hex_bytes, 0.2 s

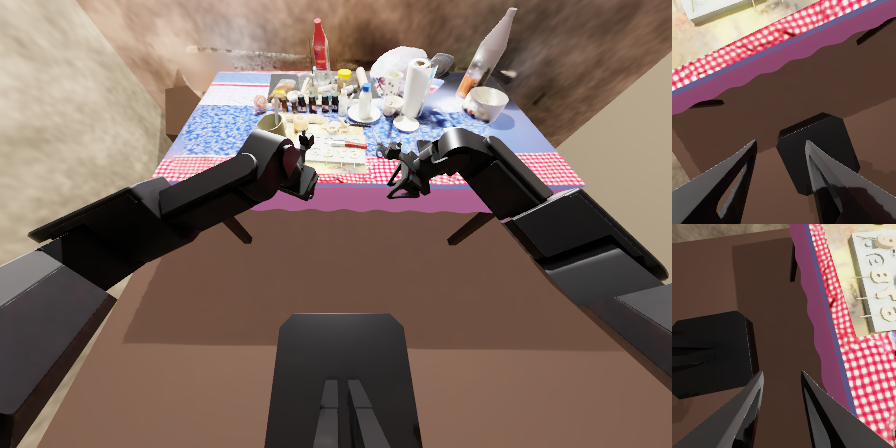R 152 399 340, -54 84 9, 17 0 99, 42. L -89 380 318, 13 95 28, 91 0 -42, 54. Base. Camera 546, 0 87 50, 100 0 0

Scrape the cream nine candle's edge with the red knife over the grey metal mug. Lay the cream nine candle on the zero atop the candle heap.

80080080080080080094A80080080080080080075187F814800
